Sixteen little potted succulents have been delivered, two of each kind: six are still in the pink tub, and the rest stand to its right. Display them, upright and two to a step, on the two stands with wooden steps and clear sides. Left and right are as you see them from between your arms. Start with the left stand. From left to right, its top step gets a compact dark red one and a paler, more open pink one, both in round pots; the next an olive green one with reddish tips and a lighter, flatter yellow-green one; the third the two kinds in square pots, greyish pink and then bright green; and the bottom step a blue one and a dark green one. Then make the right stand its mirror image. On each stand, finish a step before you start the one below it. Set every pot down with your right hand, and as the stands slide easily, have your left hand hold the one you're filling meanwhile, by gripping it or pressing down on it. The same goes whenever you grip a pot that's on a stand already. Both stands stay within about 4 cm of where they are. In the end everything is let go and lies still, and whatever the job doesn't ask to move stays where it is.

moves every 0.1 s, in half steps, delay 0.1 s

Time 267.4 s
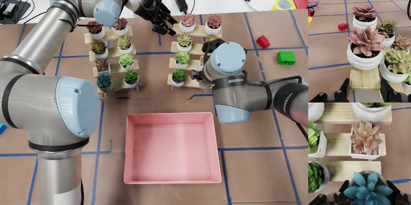C566 R547673350505593536599500487061 L519656401576564489486500401052

R506536530
R505532528
R504532524
R504530520
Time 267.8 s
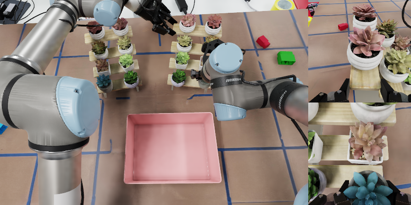C566 R548678353505593536599500487061 L519656401576564489486500401052

R503524516
R502518512
R502510508503500501516
R502506506503500501516
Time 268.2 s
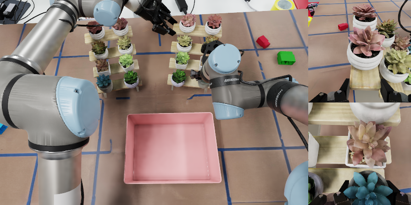C566 R548681355505593536599500487061 L519656401576564489486500401052

R501502504503500501516
R500502500500500500516
R500502500500500500516
hold
